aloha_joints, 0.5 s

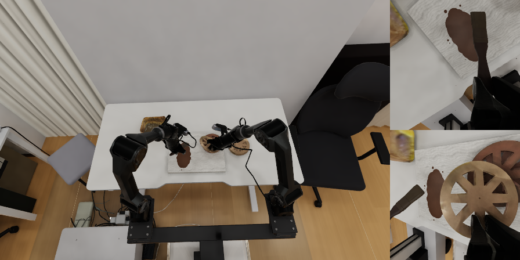R joints 29 123 -58 77 22 -42, 314 -38 112, 10 50 -86, 1 -87 -50, 14. L joints -29 103 -54 3 41 6, 273 160 181, 2 -2 -100, -61 -79 1, 20. Camera -189 45 1166, 51 1 -86, -3 -100 -3
[-0.510, 1.792, -0.948, 0.045, 0.720, 0.111, 0.20, 0.507, 2.147, -1.008, 1.339, 0.382, -0.737, 0.14]

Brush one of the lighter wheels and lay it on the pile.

[-0.430, 2.005, -1.073, 0.078, 0.669, 0.081, 0.00, 0.647, 2.196, -1.011, 1.279, -0.021, -0.861, 0.00]
